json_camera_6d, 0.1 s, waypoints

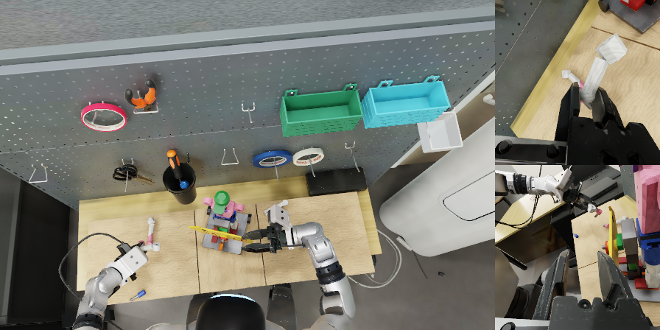R -5 199 980, -97 15 17, 3 -65 76, 31. L -298 234 1084, 37 -40 84, 50 85 19, 16. Camera 1257, 1 -36 -93
{"right": {"position": [-0.005, 0.199, 0.980], "rotation": [-0.226, -0.746, -0.626, 0.031, -0.648, 0.761], "gripper": 0.031}, "left": {"position": [-0.298, 0.234, 1.084], "rotation": [0.787, -0.347, -0.510, 0.496, 0.848, 0.188], "gripper": 0.016}}

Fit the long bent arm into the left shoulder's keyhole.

{"right": {"position": [-0.005, 0.212, 0.969], "rotation": [-0.011, -0.898, -0.440, -0.040, -0.439, 0.898], "gripper": 0.030}, "left": {"position": [-0.238, 0.229, 1.043], "rotation": [0.524, -0.342, -0.780, 0.601, 0.797, 0.054], "gripper": 0.000}}
